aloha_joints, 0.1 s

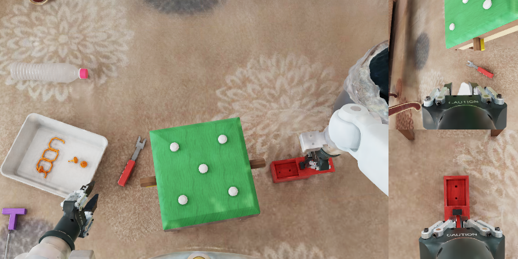R joints -17 51 -51 58 -10 -7 -51, 441 -292 58, -2 9 -100, 98 17 0, 9. L joints 111 -46 -26 -124 43 19 10, 302 250 267, 73 -16 -66, -68 -14 -72, 36. Camera 106 14 1238, 34 1 -94, 4 -100 0
[1.935, -0.809, -0.456, -2.173, 0.749, 0.324, 0.169, 0.35, -0.294, 0.896, -0.884, 1.014, -0.169, -0.116, -0.882, 0.09]

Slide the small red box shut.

[1.935, -0.809, -0.456, -2.173, 0.749, 0.324, 0.169, 0.37, -0.303, 0.922, -0.888, 1.070, -0.172, -0.188, -0.883, 0.09]
